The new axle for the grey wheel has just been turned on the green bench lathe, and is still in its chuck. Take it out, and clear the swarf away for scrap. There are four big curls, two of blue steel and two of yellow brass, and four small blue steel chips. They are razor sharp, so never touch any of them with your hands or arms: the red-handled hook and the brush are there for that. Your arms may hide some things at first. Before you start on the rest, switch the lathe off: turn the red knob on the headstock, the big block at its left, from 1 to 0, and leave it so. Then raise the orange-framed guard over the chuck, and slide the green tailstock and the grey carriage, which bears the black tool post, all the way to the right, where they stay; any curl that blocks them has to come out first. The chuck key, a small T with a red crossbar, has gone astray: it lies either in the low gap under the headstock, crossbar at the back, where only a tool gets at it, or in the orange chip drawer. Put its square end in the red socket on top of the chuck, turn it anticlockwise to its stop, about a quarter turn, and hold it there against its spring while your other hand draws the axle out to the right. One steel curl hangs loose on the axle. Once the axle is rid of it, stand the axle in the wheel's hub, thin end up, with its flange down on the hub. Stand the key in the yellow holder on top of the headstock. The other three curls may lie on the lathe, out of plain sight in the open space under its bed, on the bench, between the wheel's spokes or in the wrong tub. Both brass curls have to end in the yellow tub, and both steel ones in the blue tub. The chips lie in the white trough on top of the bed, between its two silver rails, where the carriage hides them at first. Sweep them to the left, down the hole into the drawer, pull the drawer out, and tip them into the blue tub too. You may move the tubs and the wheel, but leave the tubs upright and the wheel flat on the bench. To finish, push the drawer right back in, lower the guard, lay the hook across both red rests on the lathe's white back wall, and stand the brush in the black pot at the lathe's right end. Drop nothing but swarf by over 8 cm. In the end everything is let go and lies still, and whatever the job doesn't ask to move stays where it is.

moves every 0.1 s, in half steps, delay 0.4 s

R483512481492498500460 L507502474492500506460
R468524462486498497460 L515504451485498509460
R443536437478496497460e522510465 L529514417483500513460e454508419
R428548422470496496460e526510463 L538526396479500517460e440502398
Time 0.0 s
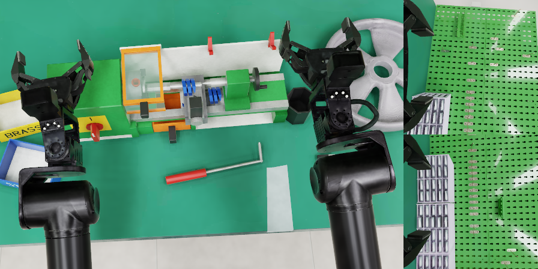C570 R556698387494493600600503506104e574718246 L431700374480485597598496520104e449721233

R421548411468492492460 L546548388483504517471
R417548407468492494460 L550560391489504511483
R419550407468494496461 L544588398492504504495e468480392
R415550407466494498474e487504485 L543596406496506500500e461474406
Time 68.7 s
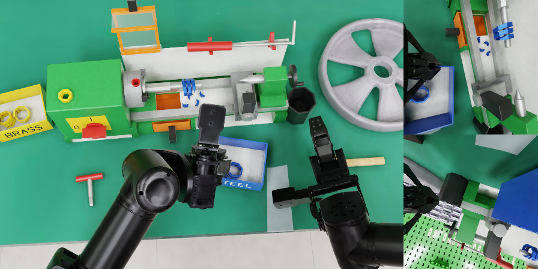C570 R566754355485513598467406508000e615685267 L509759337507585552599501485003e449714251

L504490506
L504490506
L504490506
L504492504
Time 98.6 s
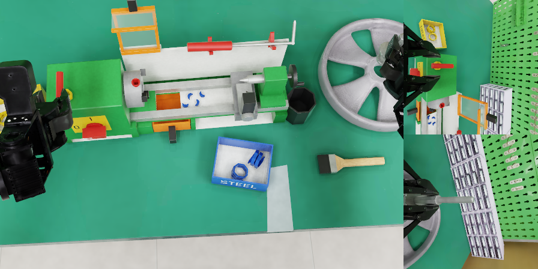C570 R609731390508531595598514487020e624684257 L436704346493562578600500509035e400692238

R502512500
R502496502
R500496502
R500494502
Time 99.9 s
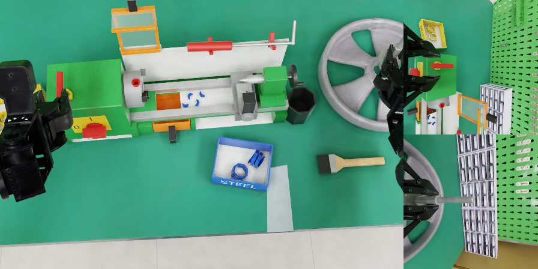C570 R612746393513524596599501487020e613692262 L436704346493562578600500509035e400692238

R500514498
hold
hold
hold
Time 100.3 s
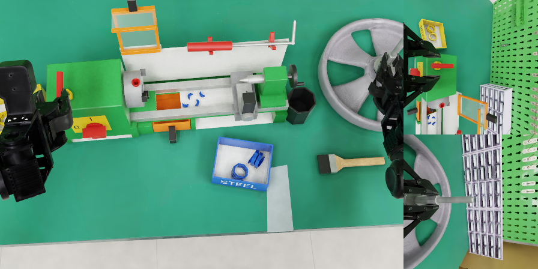C570 R612754393512525596599501487020e607696264 L436704346493562578600500509035e400692238

hold
R500500500500500502519
R500500500500500502519
R502500500498500500516
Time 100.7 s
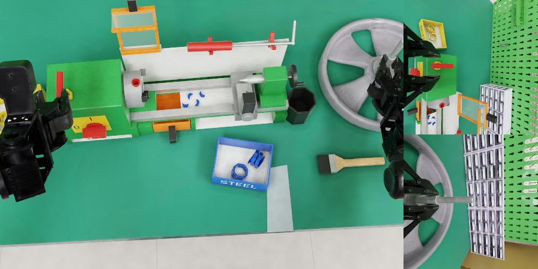C570 R612755393513525596599501487020e606697264 L436704346493562578600500509035e400692238

R500500498498500500506
hold
R502504498
R502504498
hold
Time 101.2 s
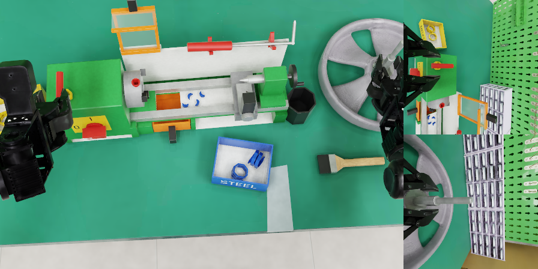C570 R611754393512525596599501487035e606697264 L436704346493562578600500509035e400692238

hold
R495494474
R495488448
R494490434498502502500
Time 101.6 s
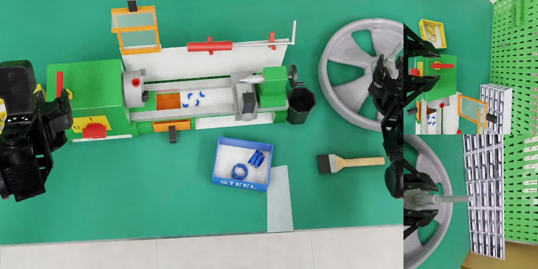C570 R612754393513525596599501487036e607696264 L436704346493562578600500509035e400692238

R492490431496504504500
R491492447487514511500
R496498462477526519500
R490492467470536530500
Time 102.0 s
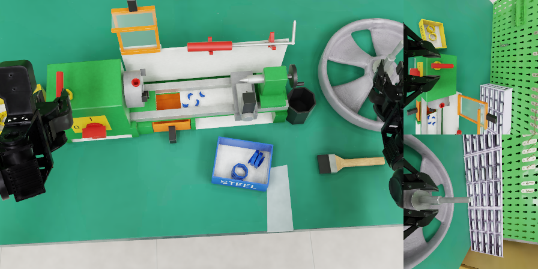C570 R611752387514526596599501486036e614695259 L436704346493562578600500509035e400692238

R490490463464544538500
R486488457461548544500
R487488453461550550500
R487494447461550554500e494506502
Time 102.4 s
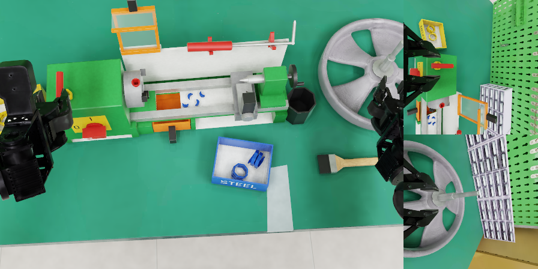C570 R611753375525541588595509469036e623691253 L436704346493562578600500509035e400692238

R485496445461548554500e490512499
R483508437459544560500
R486510433458542562500
R496506434461538560500
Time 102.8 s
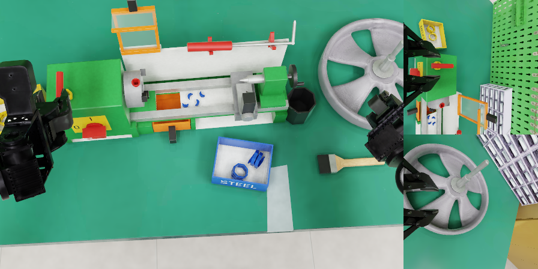C570 R609754363532575557570522432036e624688253 L436704346493562578600500509035e400692238

R496506436460534562500
R503506444465528554500
R509502454469522544500
R504502466478514533500e506490502
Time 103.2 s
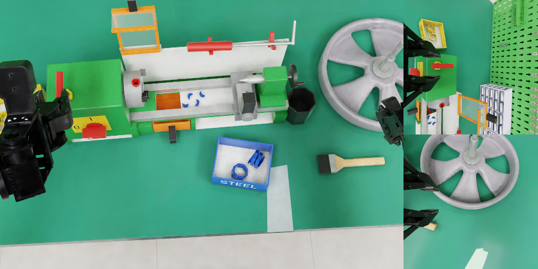C570 R604756349505597522534519408036e624690253 L436704346493562578600500509035e400692238

R503502480485510523500e504490504
R508500492493504510500
R506498500
hold
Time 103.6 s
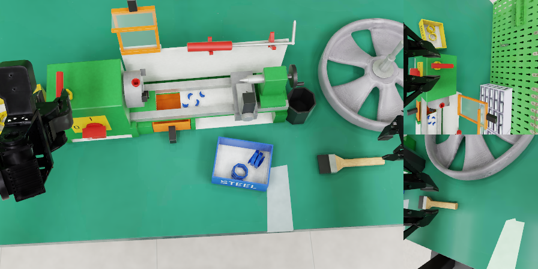C570 R602756337469595499512503401036e624690251 L436704346493562578600500509035e400692238

hold
hold
hold
R496524502500502502500
